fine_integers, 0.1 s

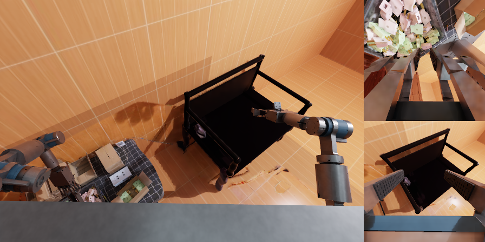R 638 -396 454, 76 1 -65, 1 -100 -1, 93. L 255 530 164, -46 -25 -85, 7 -97 25, 24. Base. Camera 54 1 1116, 61 1 -79, 1 -100 0
63809,-39582,45374,-28446,-72,-13002,9277,25515,53043,16398,27958,179,-7000,2391,0,0,0

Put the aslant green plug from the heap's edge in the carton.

63823,-39547,45398,-28457,-62,-12996,9277,25497,52972,16482,27681,186,-7499,2428,-18,-2,7
